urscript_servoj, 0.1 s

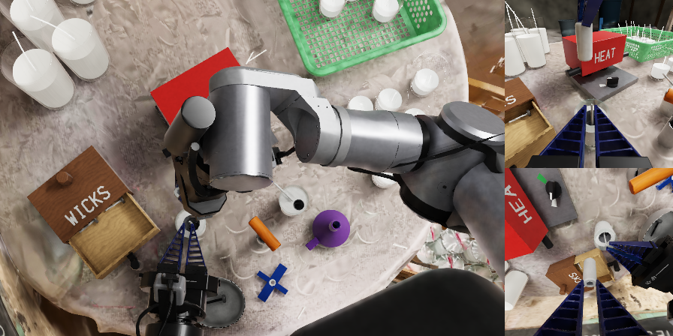R joints -58 -18 42 -96 -53 93 77, 355 68 179, 6 26 -96, -99 17 -1, 18. L joints -9 46 -73 -97 -96 48 -39, 312 89 80, 86 -47 -18, -48 -88 0, 12. Camera 184 30 1044, 18 -8 -98, -41 -91 0
servoj([-1.0200, -0.3209, 0.7244, -1.6720, -0.9172, 1.6174, 1.3389]) # right
rq_move(211) # right
servoj([-0.1577, 0.7969, -1.2801, -1.6888, -1.6679, 0.8338, -0.6786]) # left
rq_move(224) # left

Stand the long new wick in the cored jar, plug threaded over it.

servoj([-0.9795, -0.3359, 0.8445, -1.7451, -0.8964, 1.5487, 1.4234]) # right
rq_move(255) # right
servoj([-0.0993, 0.8562, -1.3044, -1.7510, -1.6997, 0.8733, -0.6755]) # left
rq_move(202) # left
